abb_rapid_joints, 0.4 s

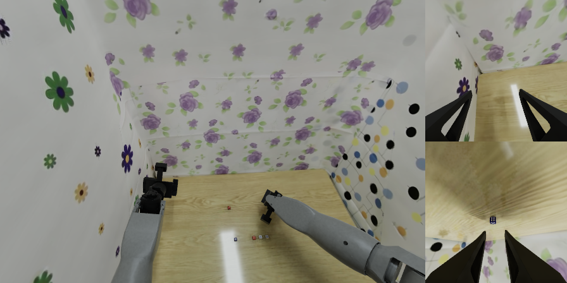R joints -28 -34 63 71 81 1 57, 591 -246 40, 43 -29 -86, 57 82 0, 35. L joints -5 8 -1 -98 0 41 1, 605 275 209, 79 6 -60, -4 -99 -14, 89. Torso joints -100. Base. Camera 156 60 930, 69 0 -73, 0 -100 0
T_ROB_R: MoveAbsJ [-28.0,-33.5,63.4,71.3,80.6,0.6,57.3], vmax, fine, tool0;
T_ROB_R: g_MoveTo 34.9;
T_ROB_L: MoveAbsJ [-4.9,8.5,-0.9,-98.1,-0.1,40.6,0.6], vmax, fine, tool0;
T_ROB_L: g_MoveTo 88.9;
Set_torso [-100.0];
Set_base [0.0,0.0,0.0];

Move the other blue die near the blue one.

T_ROB_R: MoveAbsJ [-27.7,-34.0,65.6,71.4,84.5,-1.4,55.3], vmax, fine, tool0;
T_ROB_R: g_MoveTo 36.0;
Set_base [-0.2,0.0,0.0];
